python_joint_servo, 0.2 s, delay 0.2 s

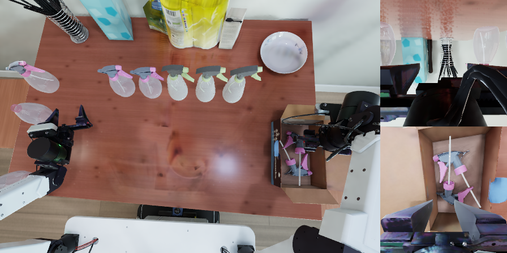R joints -25 126 119 -84 12 -18, 374 -497 125, -10 -16 -98, 7 98 -17, 39. L joints -3 106 36 55 -12 -3, 462 327 103, 95 19 -26, -19 98 1, 87. Camera 310 -146 713, 18 7 -98, 6 -100 -6
right.servo_j([-0.432, 2.200, 2.081, -1.462, 0.204, -0.322])
right.gripper.move(0.039)
left.servo_j([-0.054, 1.850, 0.631, 0.968, -0.207, -0.050])
left.gripper.move(0.087)

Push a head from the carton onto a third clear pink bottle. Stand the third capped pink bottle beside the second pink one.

right.gripper.move(0.038)
left.servo_j([0.079, 1.779, 0.567, 0.954, -0.148, -0.040])
left.gripper.move(0.088)
